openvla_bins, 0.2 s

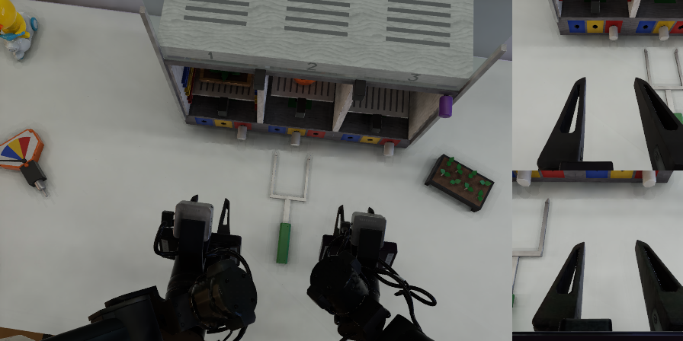R 157 70 795, 11 -71 69, 99 11 -5, 41. L -66 51 721, 11 -71 69, 99 11 -4, 41. Camera 855, 0 -26 -97

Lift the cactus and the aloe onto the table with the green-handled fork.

161 114 126 126 128 128 110 160 145 152 132 127 127 111
